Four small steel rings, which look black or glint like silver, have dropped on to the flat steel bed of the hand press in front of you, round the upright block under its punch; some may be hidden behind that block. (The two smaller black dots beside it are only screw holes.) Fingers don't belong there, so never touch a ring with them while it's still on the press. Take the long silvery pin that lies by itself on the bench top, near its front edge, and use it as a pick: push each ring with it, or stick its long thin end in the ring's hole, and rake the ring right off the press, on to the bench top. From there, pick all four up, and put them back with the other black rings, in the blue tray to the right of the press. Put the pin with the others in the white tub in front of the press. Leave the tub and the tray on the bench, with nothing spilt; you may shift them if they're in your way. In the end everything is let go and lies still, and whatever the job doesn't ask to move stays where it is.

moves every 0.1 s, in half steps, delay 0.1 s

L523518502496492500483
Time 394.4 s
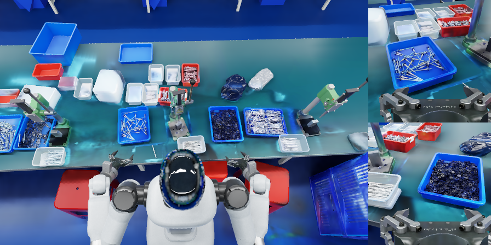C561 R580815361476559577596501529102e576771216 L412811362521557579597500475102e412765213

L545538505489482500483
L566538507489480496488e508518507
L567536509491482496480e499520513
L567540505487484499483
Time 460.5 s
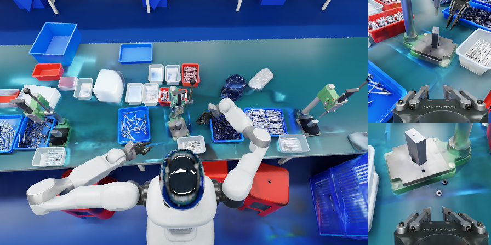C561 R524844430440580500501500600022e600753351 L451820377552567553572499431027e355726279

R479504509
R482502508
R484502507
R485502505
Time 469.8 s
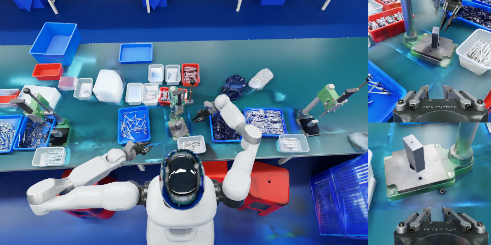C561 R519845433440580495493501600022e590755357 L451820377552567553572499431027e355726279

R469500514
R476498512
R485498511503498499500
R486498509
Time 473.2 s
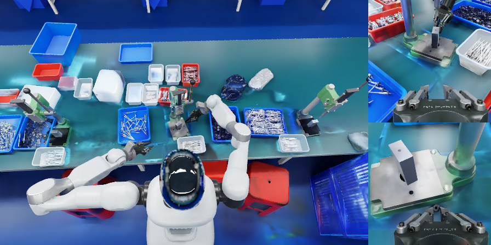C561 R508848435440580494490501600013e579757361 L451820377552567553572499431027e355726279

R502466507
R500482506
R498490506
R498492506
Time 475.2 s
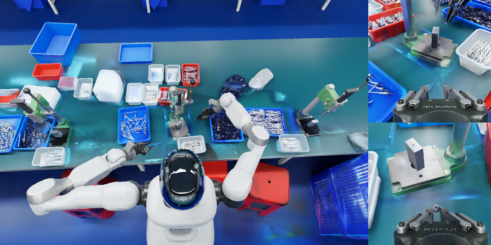C561 R530836433439580498497500600013e600751352 L451820377552567553572499431027e355726279

R572504486500506500490
R575506484498506499490
R575510480498506499490
R574508482
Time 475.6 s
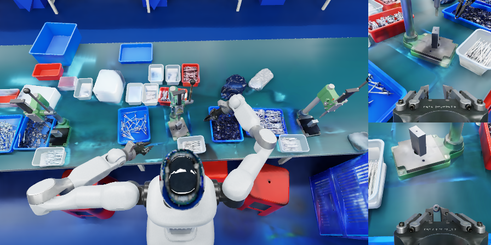C561 R544836431439580501501500600013e608749347 L451820377552567553572499431027e355726279

R575510480498504499490
R567510483498506499490
R562510486
R548510487
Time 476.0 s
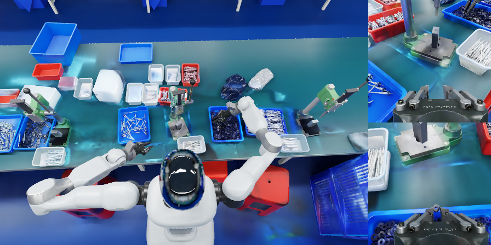C561 R558836428440580502503500600013e613748343 L451820377552567553572499431027e355726279

R534518490500504500490
R525524491
R521524489
R518520492
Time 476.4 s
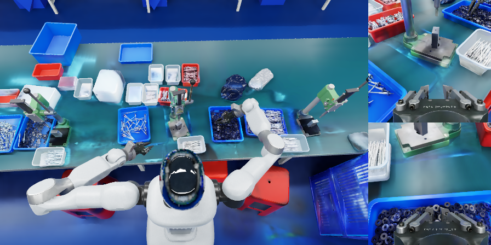C561 R563838427440580503504499600013e614749341 L451820377552567553572499431027e355726279

R516518493
R514518493
R512518492
R510518491
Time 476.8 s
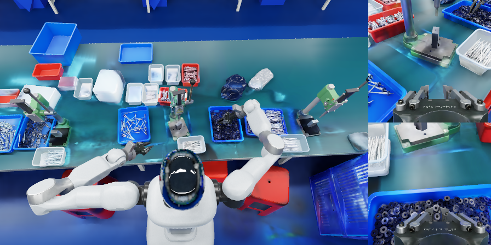C561 R566840427440580504505499600013e614749340 L451820377552567553572499431027e355726279

R507516492
R505514493
R503512493
R501510492
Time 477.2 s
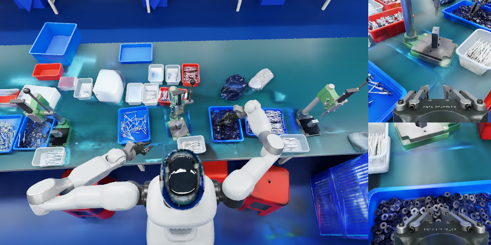C561 R567841427440580504505499600013e614750340 L451820377552567553572499431027e355726279

R498508493
R498508493
R500508494
R500506494
R500504496
hold
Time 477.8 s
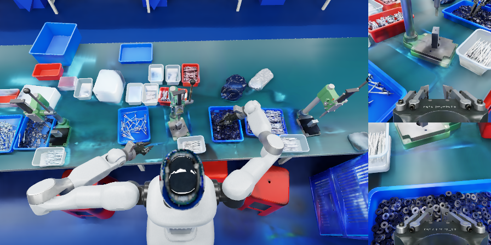C561 R567842426440580503505500600013e614750340 L451820377552567553572499431027e355726279

hold
hold
R500502500500500500514
R500502500500500500509
R507458498500500500507
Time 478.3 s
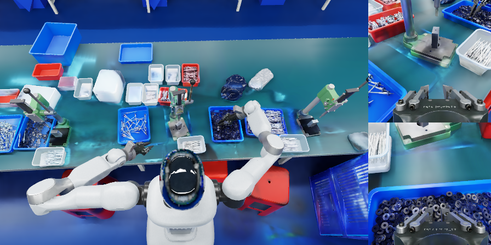C561 R566842426440580503505500600021e615749340 L451820377552567553572499431027e355726279

R511414500
R513382510
R509378510
R503424508
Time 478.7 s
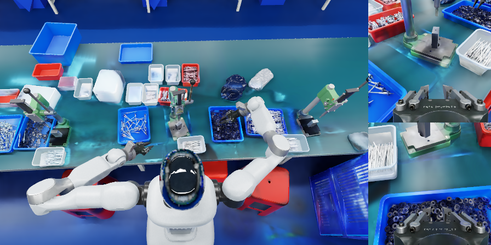C561 R569825425440580502505501600022e619744337 L451820377552567553572499431027e355726279

R501468509
R499492504
R500494504
R500494504
R500494504
R499494504
R499496504
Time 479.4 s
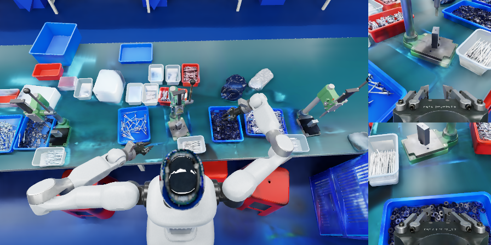C561 R569821426440580503505500600022e620742336 L451820377552567553572499431027e355726279

hold
hold
hold
hold
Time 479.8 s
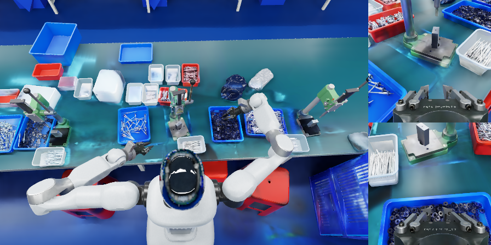C561 R569821426440580503505500600022e620742337 L451820377552567553572499431027e355726279

hold
hold
hold
hold
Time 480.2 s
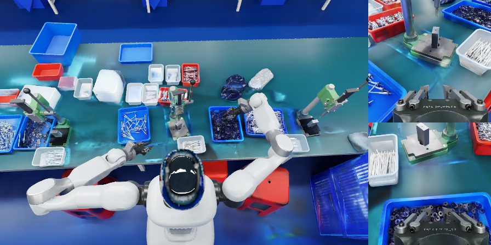C561 R569821426440580503505500600022e620742337 L451820377552567553572499431027e355726279

hold
hold
hold
hold
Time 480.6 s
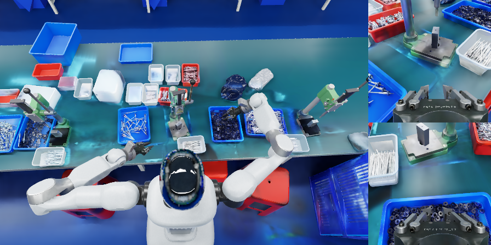C561 R569821426440580503505500600022e620742337 L451820377552567553572499431027e355726279

done
